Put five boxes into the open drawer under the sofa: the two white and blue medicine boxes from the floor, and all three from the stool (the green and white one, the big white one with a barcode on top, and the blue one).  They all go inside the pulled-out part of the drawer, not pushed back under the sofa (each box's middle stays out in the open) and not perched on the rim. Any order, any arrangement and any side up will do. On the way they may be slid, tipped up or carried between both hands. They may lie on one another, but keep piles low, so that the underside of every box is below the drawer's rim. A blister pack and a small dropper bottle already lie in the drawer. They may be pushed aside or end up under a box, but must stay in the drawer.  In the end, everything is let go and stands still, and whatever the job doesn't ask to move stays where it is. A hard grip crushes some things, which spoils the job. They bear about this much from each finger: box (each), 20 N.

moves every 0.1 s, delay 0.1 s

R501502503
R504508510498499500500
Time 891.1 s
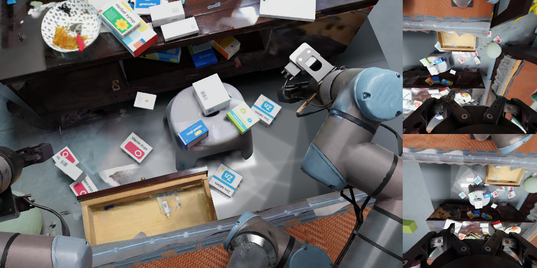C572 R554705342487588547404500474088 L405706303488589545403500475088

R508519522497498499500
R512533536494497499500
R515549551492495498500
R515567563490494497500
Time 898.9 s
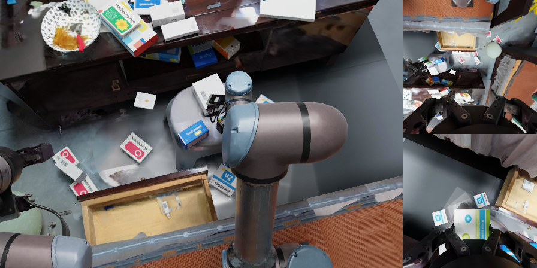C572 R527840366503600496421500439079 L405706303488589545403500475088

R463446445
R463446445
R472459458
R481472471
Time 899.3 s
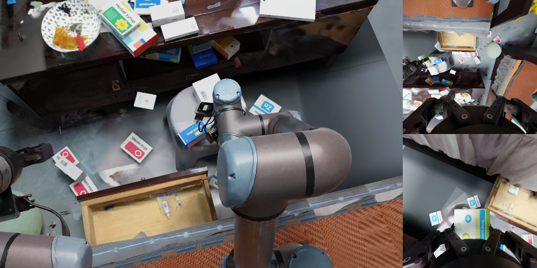C572 R518827353503600496421500439079 L405706303488589545403500475088

R490484483
R495492491
R498497496
hold
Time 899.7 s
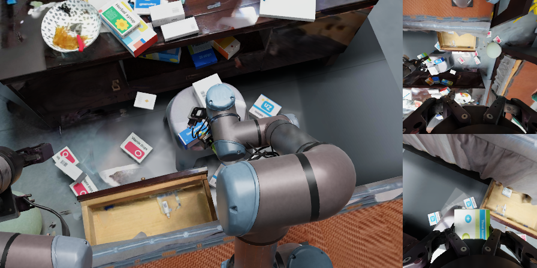C572 R514821347503600496421500439079 L405706303488589545403500475088

R501502502
R502503503
R502503504
R502503504
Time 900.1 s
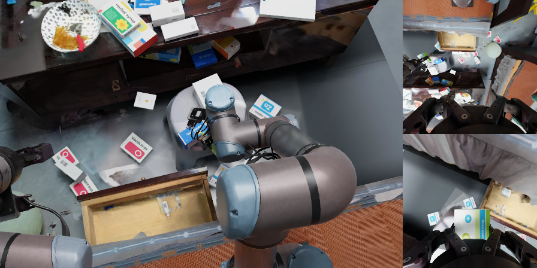C572 R513821347503600496421500439079 L405706303488589545403500475088

R501502503
R501501502
hold
hold
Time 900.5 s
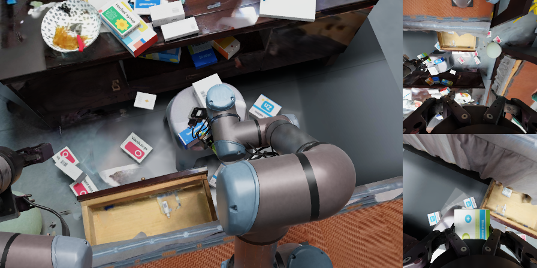C572 R514822348503600496421500439079 L405706303488589545403500475088

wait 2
R496503498
R488513494500503500500
R476529486501506500500
R463548476501510500500
R452565463500514500500
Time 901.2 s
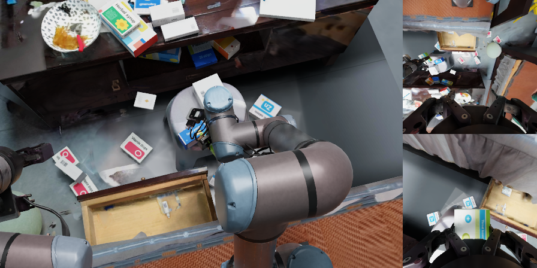C572 R511825347503600496419500441079 L405706303488589545403500475088

R444579450500517501500
R441588437500519501500
R443592425500521501500
R458571438500516500500
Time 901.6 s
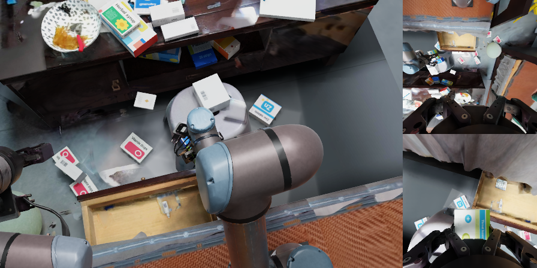C572 R498842337502600496412500452079 L405706303488589545403500475088

R464568433499516500500
R470564431499515500500
R474561429499515500500
R480554433499514500500
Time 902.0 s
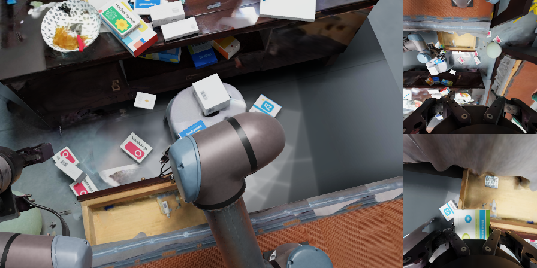C572 R488860321501600496406500465079 L405706303488589545403500475088

R486542446499511500500
R492528462500507500500
R496516477500504500500
R498508487
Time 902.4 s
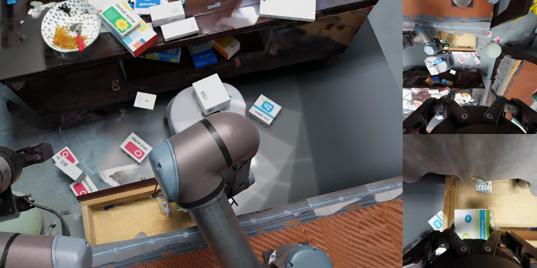C572 R484870308501600496404500474079 L405706303488589545403500475088

R499504493
R500502496
R500501497
R500501498
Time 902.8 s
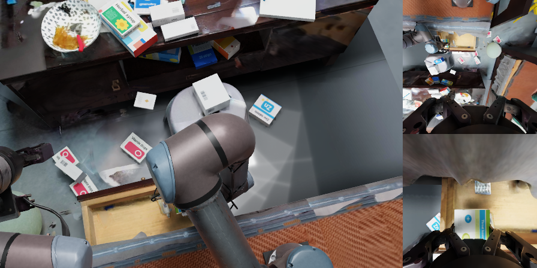C572 R483872306501600496403500475079 L405706303488589545403500475088

hold
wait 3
R500506500
R500512500
R500517501
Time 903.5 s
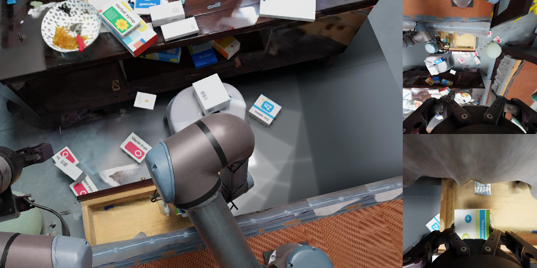C572 R483872305501600495403500475079 L405706303488589545403500475088

R500521501
R500523501
R500524501
R500524502
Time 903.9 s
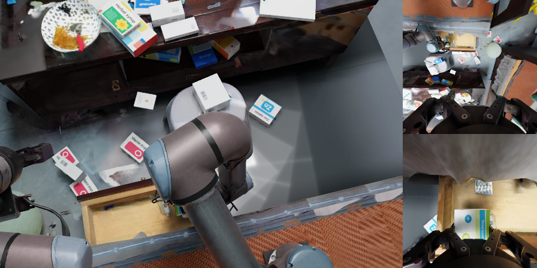C572 R484877305501600495403500475079 L405706303488589545403500475088

R499523502
R499522502
R500520502
R500518501
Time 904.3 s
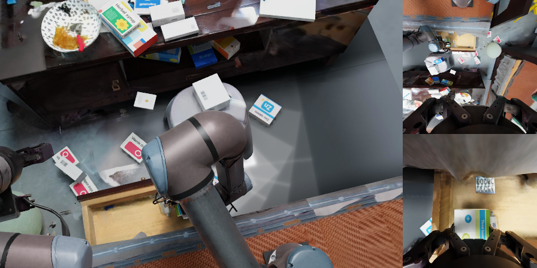C572 R483883305501600495403500475079 L405706303488589545403500475088

R500517501
R500515501
R500514501
R499512502
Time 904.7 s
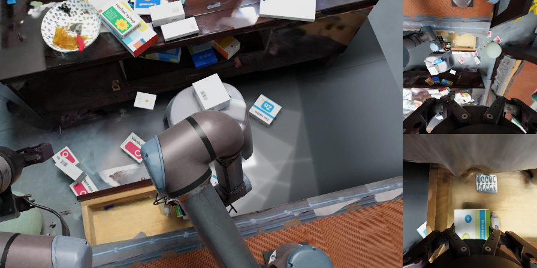C572 R484887305501600495403500475079 L405706303488589545403500475088

R499511502
R499510502
R500509501
R500508501
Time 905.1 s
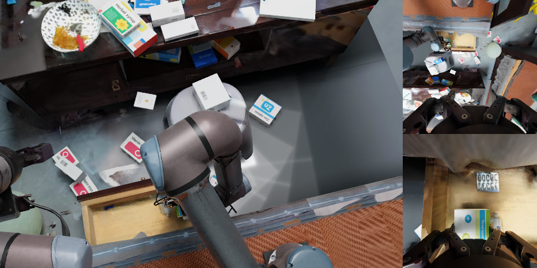C572 R483890305501600495403500475079 L405706303488589545403500475088

R500508501
R500507501
R500506502
R499505502
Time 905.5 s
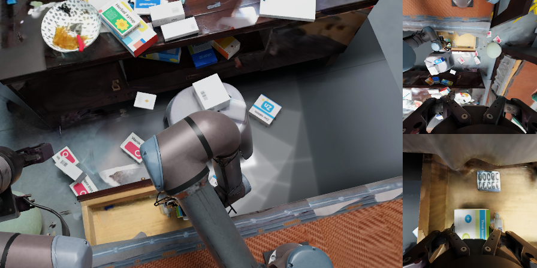C572 R484892305501600495403500475079 L405706303488589545403500475088

R499505502
R499505502
R500504501
R500504501
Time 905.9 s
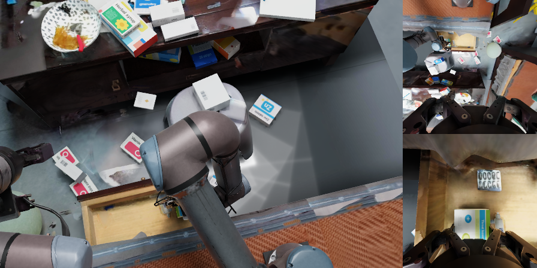C572 R483893305501600495403500475079 L405706303488589545403500475088

R500504501
R500504501
R500504501
R500504502
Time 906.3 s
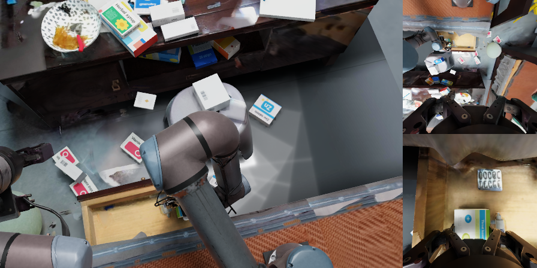C572 R484894305501600495403500475079 L405706303488589545403500475088

R499504502
R499504502
R499503502
R500502501
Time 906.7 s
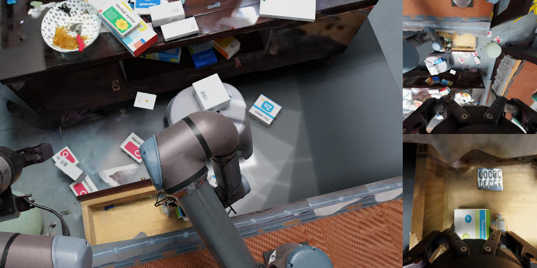C572 R483895305501600495403500475079 L405706303488589545403500475088

hold
hold
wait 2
R500500501500500500509 L500500500500500500460
R500499501500500500509 L500500500500500500460
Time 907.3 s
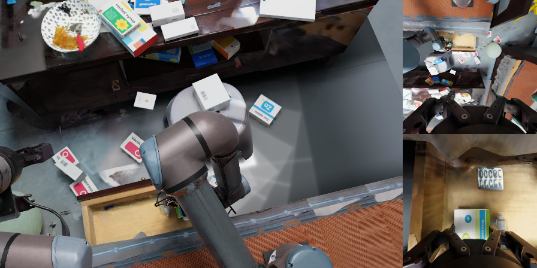C572 R483895306501600496403500475079 L405706303488589545403500475088

R500499501500500500509 L500500500500500500460
R500499500500500500509
R500497500 L500500500500500500460
R500496500 L500500500500500500473
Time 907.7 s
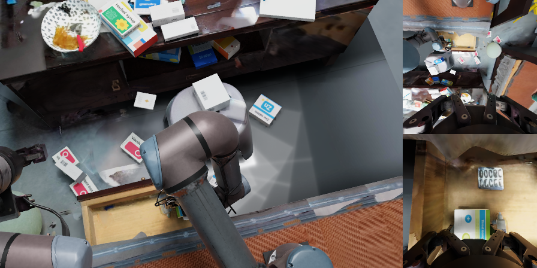C572 R484895306501600496403500475088 L405706303488589545403500475053

R500490500 L500500500500500500485
R500485499 L500500500500500500485
R500480499
R500477499
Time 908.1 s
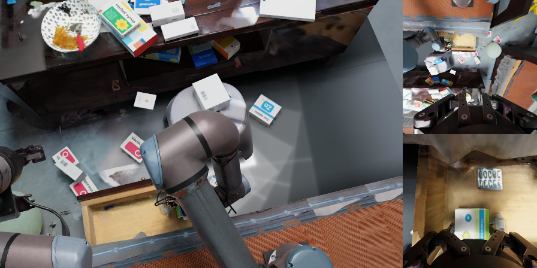C572 R483893306501600496403500475088 L405706303488589545403500475033

R500478499
R500477500
R500477500
R500476500
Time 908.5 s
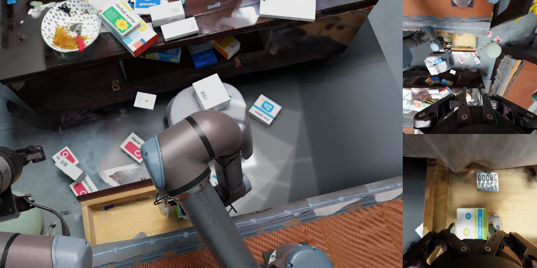C572 R483888306501600496403500475088 L405706303488589545403500475032

R500476499
R500475499
R500475499
R500475499
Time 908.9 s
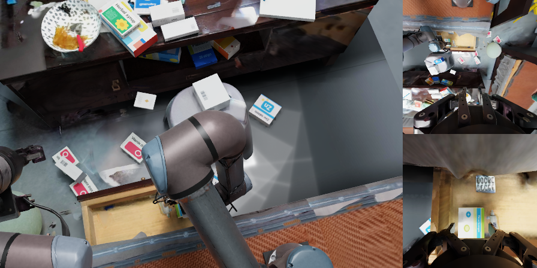C572 R483882306501600496403500475088 L405706303488589545403500475032

R500480499
R504482502500500501460
R507484506500499503460
R510485509501498504460
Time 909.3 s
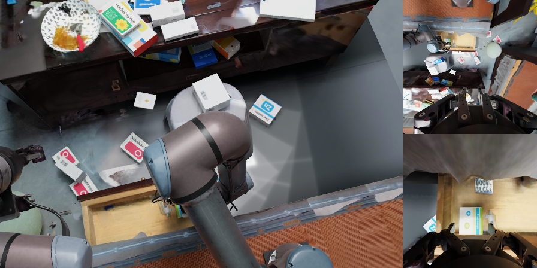C572 R484877306501600496403500475088 L405706303488589545403500475032

R512485511501498506490
R513485512502497506460
R514484513502497507460
R514484513502497507466
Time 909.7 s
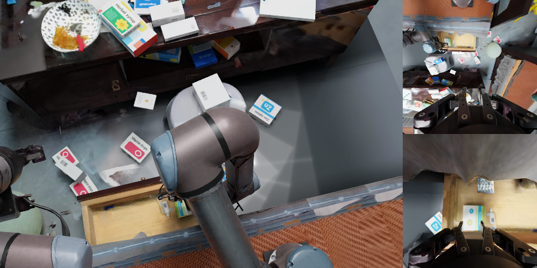C572 R486874308497600496404496473048 L405706303488589545403500475032

R514485513502497506467
R513485513502497506477
R513485513502497506490
R514485513502497507500
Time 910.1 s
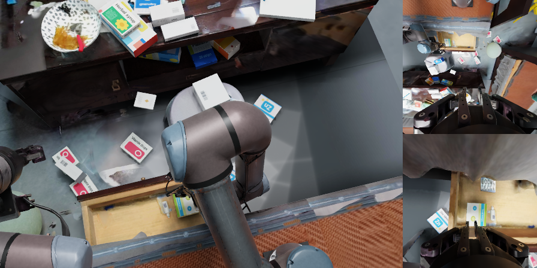C572 R490870312491600498405491471015 L405706303488589545403500475032

R514484513502497507500
R514484513502497507500
R514484513502497507500
R514484513502497507500
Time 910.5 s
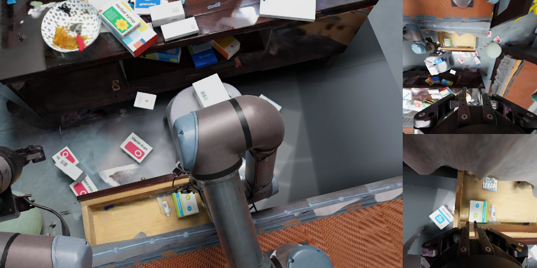C572 R493866315486599499406486468014 L405706303488589545403500475032

R513485512501497506500
R513485512501497506500
R513485512502497506500
R514485512502497507500
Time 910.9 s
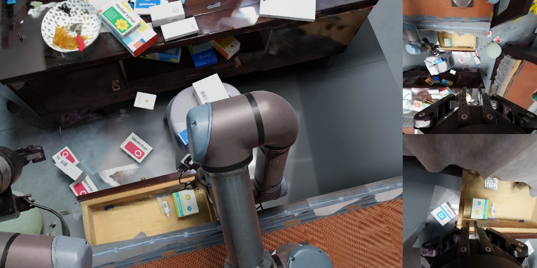C572 R497863318481598500408482466014 L405706303488589545403500475032

R514485512502498507500
R514484513502498507500
R514484513502497507500
R514484513502497507500
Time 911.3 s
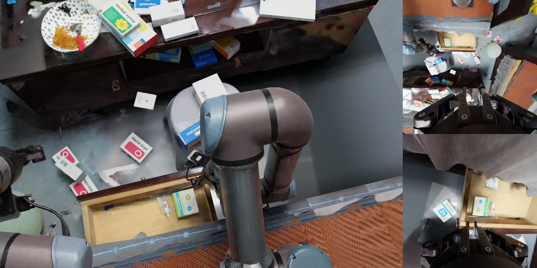C572 R500859321475597501410477463014 L405706303488589545403500475032

R514485512501497506500
R515485510501497507500
R515485508502497507500
R516484507502497508500
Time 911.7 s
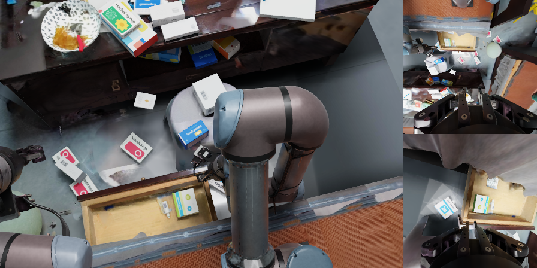C572 R504856324470595502412473461014 L405706303488589545403500475032

R517484506502496508500
R517484505502496509500
R517483505502496509500
R516485504502496508500
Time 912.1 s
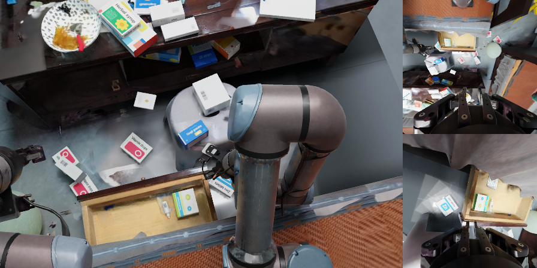C572 R508852325464593503415468457014 L405706303488589545403500475032

R516485504502497508500
R516485504502497508500
R516484504502497508500
R517484504502496509500
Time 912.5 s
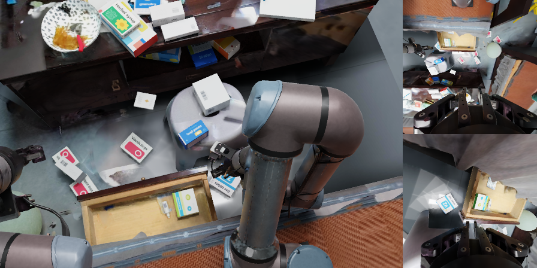C572 R512848326457590503419463454014 L405706303488589545403500475032

R517483504502496509500
R517483504502496509500
R515485504502496508500
R515485504502497508500
